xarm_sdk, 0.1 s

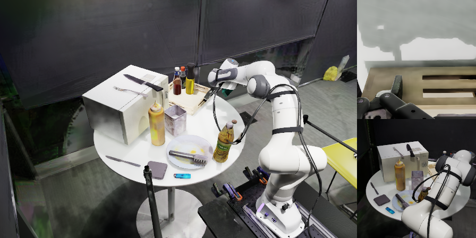R 797 -187 31, 36 17 -92, -43 90 -1, 89. Camera -372 732 1031, 67 -39 -63, -50 -86 0
arm.set_servo_cartesian([796.7, -187.2, 30.9, -179.6, 23.4, -154.4])
arm.set_gripper_position(850)

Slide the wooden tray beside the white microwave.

arm.set_servo_cartesian([818.4, -176.1, 31.9, -180.4, 24.7, -152.7])
